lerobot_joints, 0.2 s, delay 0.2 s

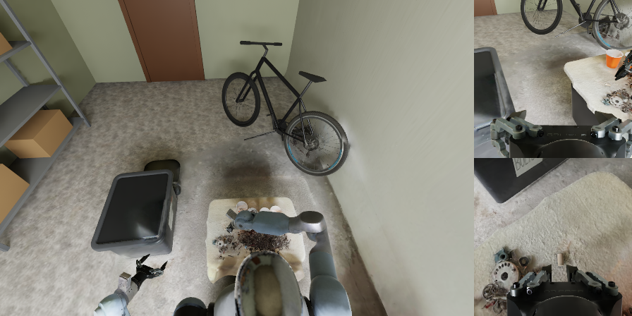R joints 11 75 -74 77 93 -40 20, 513 107 57, 25 33 -91, 79 -61 -1, 23. L joints 97 -70 -88 -114 -12 27 69, 302 456 238, 77 -30 -56, -37 -93 0, 103. Camera -48 61 1356, 67 -3 -74, -5 -100 -1
{"right_j1.pos": 10.8, "right_j2.pos": 75.4, "right_j3.pos": -74.4, "right_j4.pos": 76.9, "right_j5.pos": 92.9, "right_j6.pos": -39.8, "right_j7.pos": 19.8, "right_grip.pos": 22, "left_j1.pos": 97.0, "left_j2.pos": -69.7, "left_j3.pos": -88.5, "left_j4.pos": -113.6, "left_j5.pos": -11.6, "left_j6.pos": 27.1, "left_j7.pos": 69.2, "left_grip.pos": 100}

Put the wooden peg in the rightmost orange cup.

{"right_j1.pos": 11.9, "right_j2.pos": 77.3, "right_j3.pos": -77.5, "right_j4.pos": 74.2, "right_j5.pos": 94.3, "right_j6.pos": -37.5, "right_j7.pos": 18.8, "right_grip.pos": 21, "left_j1.pos": 97.0, "left_j2.pos": -69.7, "left_j3.pos": -88.5, "left_j4.pos": -113.6, "left_j5.pos": -11.6, "left_j6.pos": 27.1, "left_j7.pos": 69.2, "left_grip.pos": 100}
